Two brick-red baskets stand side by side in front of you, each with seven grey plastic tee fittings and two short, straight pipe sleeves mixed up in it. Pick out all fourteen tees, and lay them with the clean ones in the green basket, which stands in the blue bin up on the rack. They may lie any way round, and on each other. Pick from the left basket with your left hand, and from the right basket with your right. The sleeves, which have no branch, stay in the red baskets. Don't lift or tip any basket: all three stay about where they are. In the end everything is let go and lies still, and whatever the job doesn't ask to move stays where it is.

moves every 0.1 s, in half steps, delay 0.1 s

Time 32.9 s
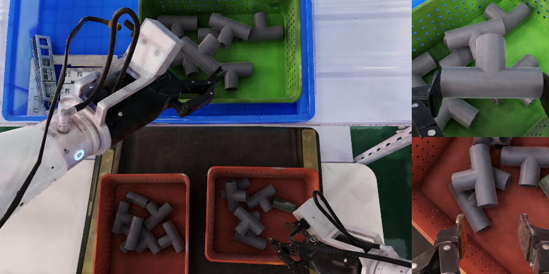C575 R526687247452586520574527561041e600580183 L494622320552552568575512435076e412571205

R496508498 L505498510
R498504498 L502502504
hold
hold
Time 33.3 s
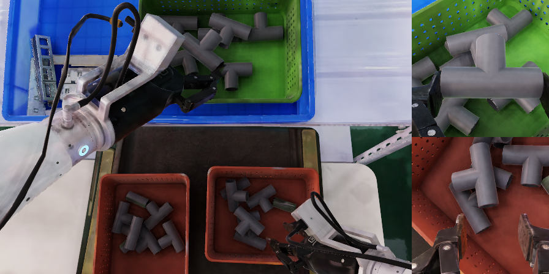C575 R526688247452586520574527561041e599581184 L495622321552551569576510436076e414572206

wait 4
R496506502498492494500 L490502525506498502490
R492510501499486488500 L480504551512496507490
R484512505499484484500 L475510562514494507490
R484518505497482482500 L477510564514494507490
R488512503499486488500 L485510541506494504490
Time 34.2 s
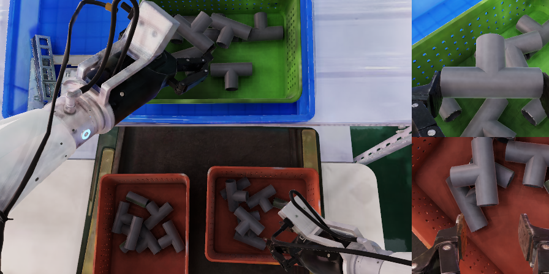C575 R524692247459590515571521568041e593580189 L490623332547547575577520439076e418573207

R481528507499490492500 L494514532504496502490
R481552507499492490500 L497518540508498503490
R472554502498494494500 L500524532
R478548502 L507530515
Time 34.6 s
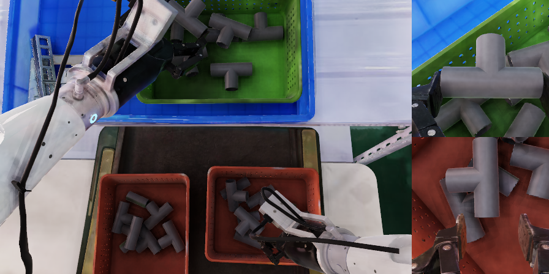C575 R521699249464593512567516573041e583582195 L488626340544544578577525442076e425575209

R486536505 L508516507498498500519
R484526503 L504506502498498500519
R488510503500502502460 L502498500500502502517
R494502502500502502460 L500496500500502500506
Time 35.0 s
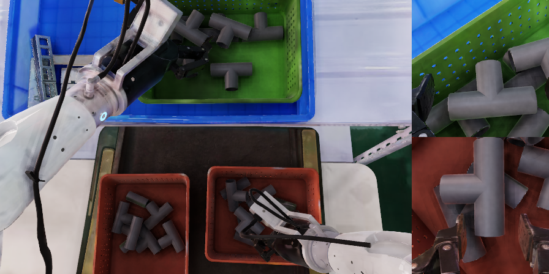C575 R519706249465593511566516573041e577586196 L489629341544545578578524442089e429576210

R496498502500500502472
R496498500500500502479
R496498500498502502479
R496498498498500500479
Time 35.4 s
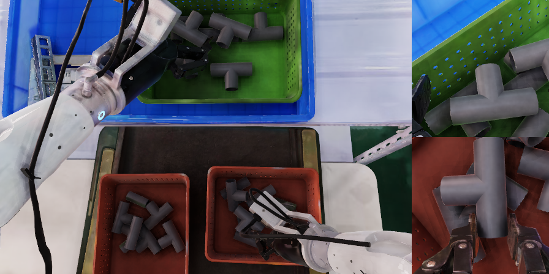C575 R518707250465593511566516573022e576587196 L488629341544545578578524442094e428575210

R496496500 L493488485
R498496500 L486476473
L469476456496500506500
L460480443490498505500
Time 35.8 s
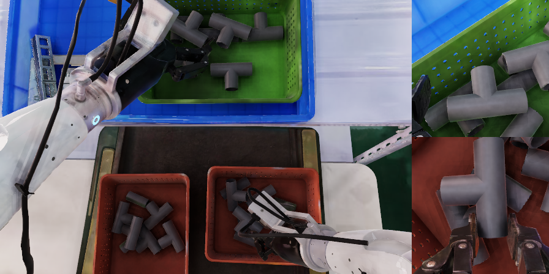C575 R518706249465593511566517573022e576587196 L489625339545545578578523442094e424575209

L469480460494500506500
R502482500 L469488460492498503500
R504468500 L468498443484496503500
R506462502502500502490 L463496437484498505500
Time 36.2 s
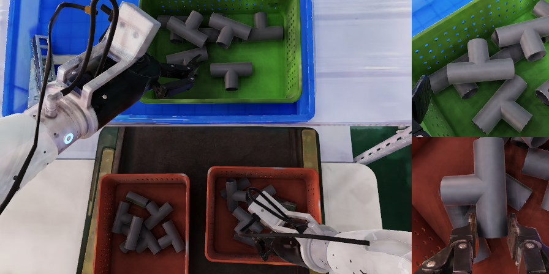C575 R518705249465593510566517573022e576586196 L483622329543551575579518442094e413570206

R506454504502502502490 L462494439484496505460
R504444506502504502490 L463500435482496505460
R499438512 L463502435482496505460
R497436512504502502490 L462504439482494503477
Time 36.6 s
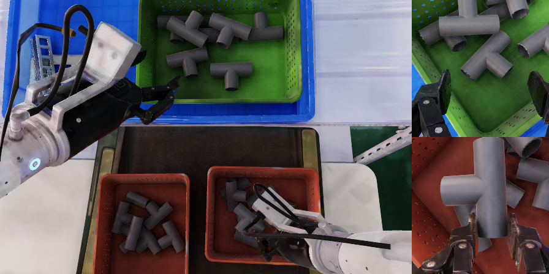C575 R518696250463592512567517572022e582581196 L477623315540561568580513441064e406564203

R493430517506506502490 L464508439482494503489
R493428519506506502490 L466510439482496505500
R495452514 L477506460488498503500
R495454514504502504490 L477508462488496503500
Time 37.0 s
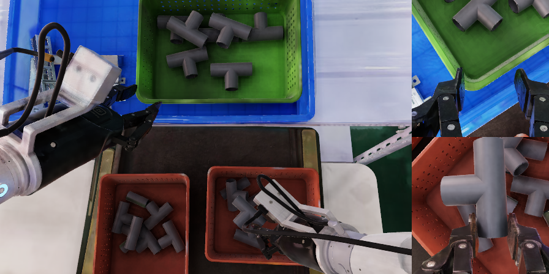C575 R517681253462591516570516570022e587573197 L470624302537571560582506443042e401559201

R491442517504504504490 L472518450482492503500
R486426525506506506490 L468520441480492504500
R487448515504504504490 L477512460488496503500
R491452513504504504490 L479520464490496503500
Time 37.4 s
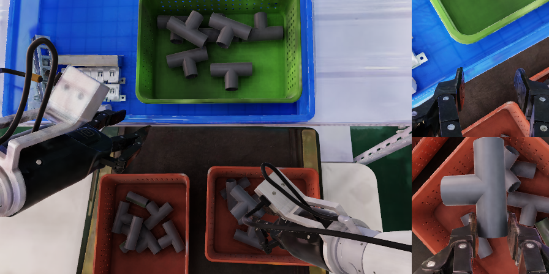C575 R515670257460590520572516568022e589568197 L466627292533579552584501446042e400556200

R487442515504506504490 L473534456484494505500
R484428525506506506490 L470542448481494507500
R489450515506502504490 L480526466488494503500
R491452513504504504490 L484534469490494503500
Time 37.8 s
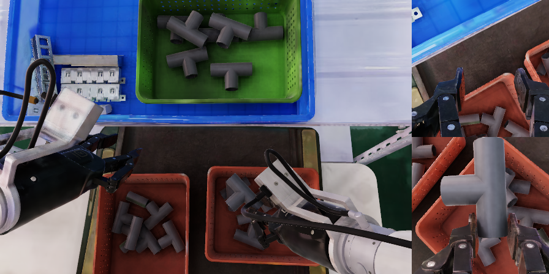C575 R513659261459588524574517566022e590563197 L461633284529584545586497449042e400555200

R487442517504506504490 L478548466486492505500
R482426527508508507490 L475560458483494507500
R487450515506504504490 L484542471490494505500
R491454519506504504490 L488544473490494505500
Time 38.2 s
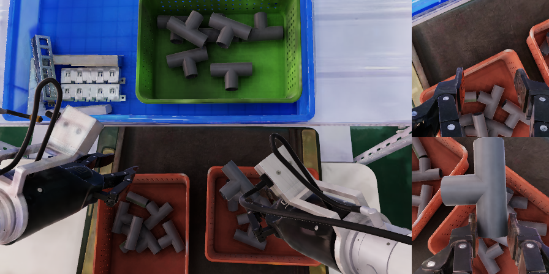C575 R510649264457586528576517563022e591559197 L458641278525588540588496453042e400556200

R488444525506506504490 L486554471487494507500
R481430533508508507490 L483566465485494507500
R484454521506504504490 L488546475490496505500
R486462527508504505490 L488546475491494507500
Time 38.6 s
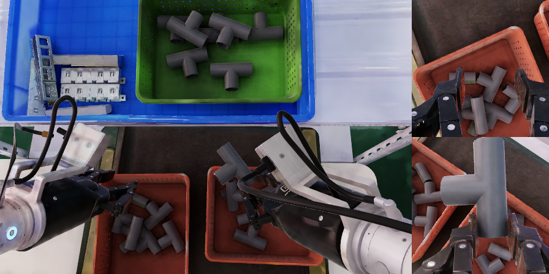C575 R508638269456583534578517560022e591554198 L456650273520592534590496457042e402558201

R483456541508508507490 L486554471489492509500e512504507
R476442554511510509490 L485566461487494509500e513508509
R483460537508508505490 L492542477494496506500
R487472541508506505490 L494540477493494508500
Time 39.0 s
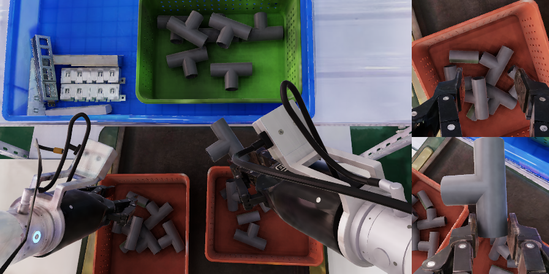C575 R505629277454579541581518556022e589552199 L453661267514595527593497463042e404560203

R484472555510508507490 L492552467491492509500
R481468569511512509490 L491564459489494511500
R483480543508508507490 L490546469491496507500
R485488545508506505490 L492542471493496508500
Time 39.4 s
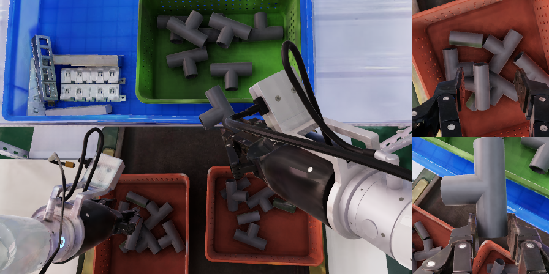C575 R503624287454575548584518552022e586552200 L451670262507597523595501467042e407563204

R486492555508508507490 L490548471495494510500
R484490555508508507490 L495550465493496510500
R487492543508506507490 L496542470495496508500
R490494523504504504490 L495524484
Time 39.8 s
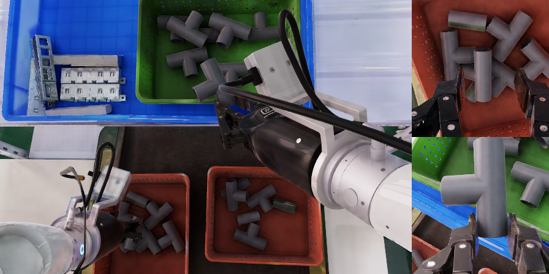C575 R500621298454570555586518548022e582554203 L450679256501598520596505472042e410567205

R495502520502504502490 L497522490
R492502523504502502490 L496522494498500502500e506500502
R492504523504502502490 L497524492e508500505
R495504518502502502490 L498518496500498502500
